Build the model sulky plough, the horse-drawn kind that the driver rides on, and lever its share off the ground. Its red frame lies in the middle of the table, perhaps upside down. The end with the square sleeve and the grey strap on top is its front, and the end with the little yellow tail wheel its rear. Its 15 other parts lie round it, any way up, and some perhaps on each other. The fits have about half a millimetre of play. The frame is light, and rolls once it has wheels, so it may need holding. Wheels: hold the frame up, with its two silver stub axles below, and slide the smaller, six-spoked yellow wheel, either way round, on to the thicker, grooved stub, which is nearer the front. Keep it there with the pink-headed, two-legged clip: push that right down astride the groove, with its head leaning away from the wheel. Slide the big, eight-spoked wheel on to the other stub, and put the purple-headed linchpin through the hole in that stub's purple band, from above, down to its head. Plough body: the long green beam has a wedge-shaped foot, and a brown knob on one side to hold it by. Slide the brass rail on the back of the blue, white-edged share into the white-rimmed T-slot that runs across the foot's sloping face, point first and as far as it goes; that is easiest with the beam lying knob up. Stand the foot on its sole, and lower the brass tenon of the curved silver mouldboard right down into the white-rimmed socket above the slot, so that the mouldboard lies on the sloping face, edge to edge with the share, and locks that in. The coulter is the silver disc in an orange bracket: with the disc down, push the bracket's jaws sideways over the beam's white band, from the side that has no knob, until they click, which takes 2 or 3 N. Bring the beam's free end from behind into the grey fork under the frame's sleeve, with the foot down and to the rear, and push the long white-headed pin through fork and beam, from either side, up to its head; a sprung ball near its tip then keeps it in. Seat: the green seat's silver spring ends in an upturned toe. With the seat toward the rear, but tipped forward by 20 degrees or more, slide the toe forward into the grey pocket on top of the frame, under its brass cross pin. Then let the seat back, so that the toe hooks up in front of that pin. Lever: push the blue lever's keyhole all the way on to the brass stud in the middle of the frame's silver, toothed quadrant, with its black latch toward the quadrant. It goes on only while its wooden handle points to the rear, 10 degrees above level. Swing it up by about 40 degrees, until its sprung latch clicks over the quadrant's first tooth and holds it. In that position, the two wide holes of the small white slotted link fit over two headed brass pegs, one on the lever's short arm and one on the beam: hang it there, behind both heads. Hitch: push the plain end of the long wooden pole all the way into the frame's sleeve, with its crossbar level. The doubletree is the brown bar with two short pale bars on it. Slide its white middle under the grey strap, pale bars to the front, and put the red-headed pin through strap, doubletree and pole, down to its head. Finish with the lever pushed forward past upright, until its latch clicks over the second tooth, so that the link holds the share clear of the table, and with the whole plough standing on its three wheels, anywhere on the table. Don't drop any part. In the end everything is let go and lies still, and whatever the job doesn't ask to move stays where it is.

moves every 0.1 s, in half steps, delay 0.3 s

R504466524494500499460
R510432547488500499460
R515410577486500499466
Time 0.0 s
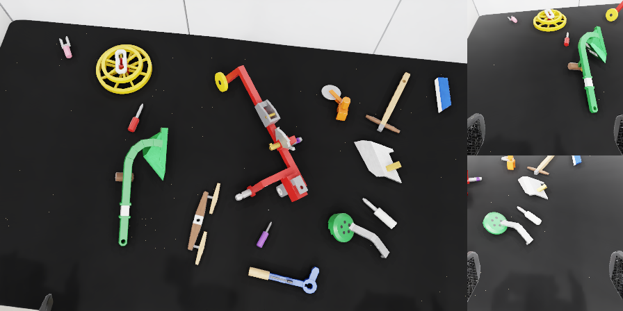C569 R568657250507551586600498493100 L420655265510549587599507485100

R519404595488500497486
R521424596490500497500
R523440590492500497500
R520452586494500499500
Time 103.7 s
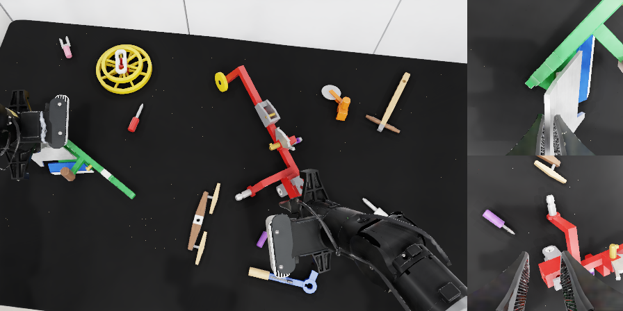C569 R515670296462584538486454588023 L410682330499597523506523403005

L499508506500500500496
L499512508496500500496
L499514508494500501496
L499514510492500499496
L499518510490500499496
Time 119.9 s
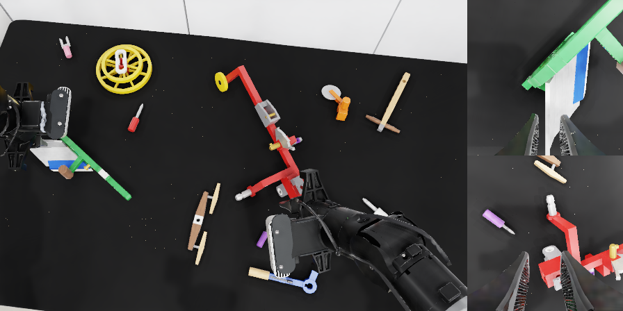C569 R515670296462584538486454588023 L410682332500599515502515401015

R516508525495514511517 L501494490501492494517
R533514547490526521517 L504488482503482486517
R542518566489532529508 L508488475502474480509
R543518572489534531500 L511490471502470474500
R527510550494524523500 L512498479500478480500
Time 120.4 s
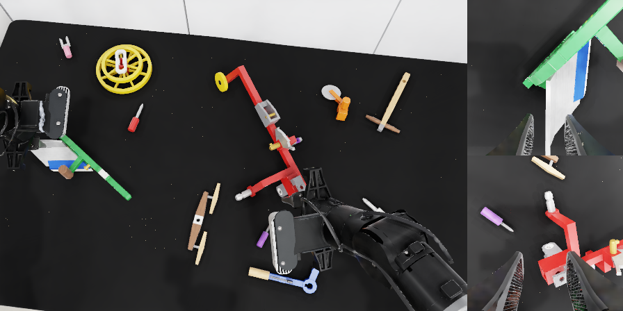C569 R517671298462584538491455589035 L410681332501599516503516401027

R527506552494524523500 L512496479500478480500
R534508559494528525500 L514494479502476480500
R529506550496522520500 L512496483500480482500
R531508553494526523500 L516502482500478482500
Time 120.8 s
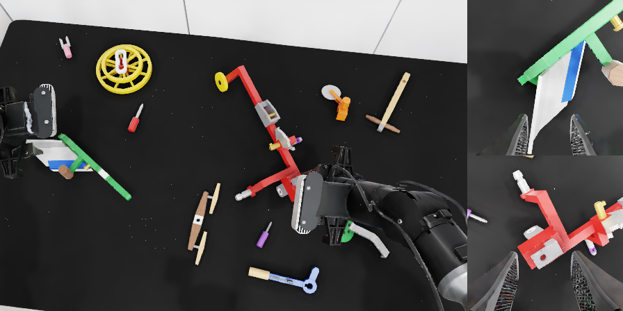C569 R524674306458582539511461592039 L410678329508598519516517403032

R536510561492530527500 L520506478502474478500
R543514570489534531500 L522508474502470476500
R545514574489536531500 L522506480504468476500
R529508550492524523500 L517506490504476482500
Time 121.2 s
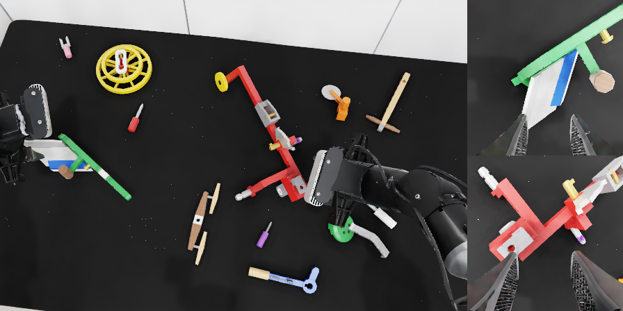C569 R530676315454578542530469590039 L411677325515597520529515406032

R529508548492524523500 L515506491504476482500
R535510553492526527500 L515506489504474480500
R526508542494520523500 L511504493504478484500
R528508546492524525500 L513504493504476484500
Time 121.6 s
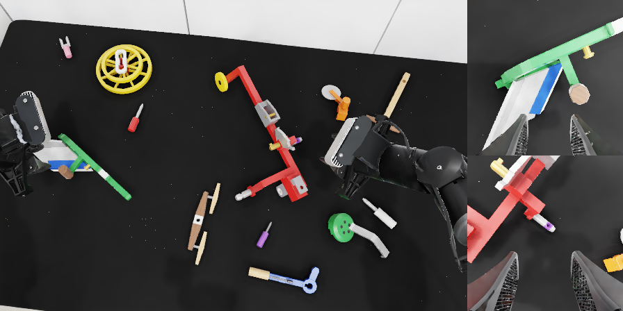C569 R537679326452574547549478584039 L414677321521595523542512410032

R531508553490526527500 L515504491504472482500
R522506540492520521500 L511506493502476484500
R524506540492522523500 L509506493502476484500
R524506540492522523500 L509504493503476486500
